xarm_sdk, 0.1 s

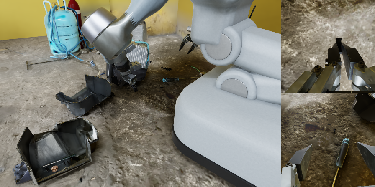R 310 -309 214, 13 72 -68, 98 -18 0, 70. L 301 151 140, -9 -39 -91, -98 18 1, 8. Camera -345 839 690, 57 -64 -52, -75 -66 0
right.set_servo_cartesian([309.8, -308.8, 214.4, 179.7, -46.9, 80.1])
right.set_gripper_position(587)
left.set_servo_cartesian([301.2, 151.4, 139.7, 179.1, -23.8, -100.2])
left.set_gripper_position(64)

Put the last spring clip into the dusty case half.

right.set_servo_cartesian([309.8, -308.9, 214.3, 179.6, -46.9, 80.0])
left.set_servo_cartesian([296.3, 219.7, 149.6, 179.2, -23.1, -89.8])
left.set_gripper_position(0)
